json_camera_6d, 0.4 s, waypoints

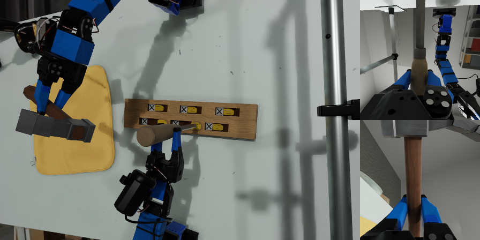R -229 -24 463, -36 92 15, -62 -12 -78, 16. L -24 26 537, 20 -97 -11, -89 -22 39, 29. Camera 699, -38 1 -93
{"right": {"position": [-0.229, -0.024, 0.463], "rotation": [0.698, 0.374, -0.610, -0.618, -0.117, -0.778], "gripper": 0.016}, "left": {"position": [-0.024, 0.026, 0.537], "rotation": [0.409, -0.017, 0.913, -0.891, -0.224, 0.395], "gripper": 0.029}}

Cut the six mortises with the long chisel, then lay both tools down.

{"right": {"position": [-0.229, -0.024, 0.463], "rotation": [0.699, 0.374, -0.610, -0.616, -0.118, -0.778], "gripper": 0.000}, "left": {"position": [-0.004, 0.022, 0.532], "rotation": [0.400, 0.007, 0.917, -0.880, -0.276, 0.386], "gripper": 0.000}}
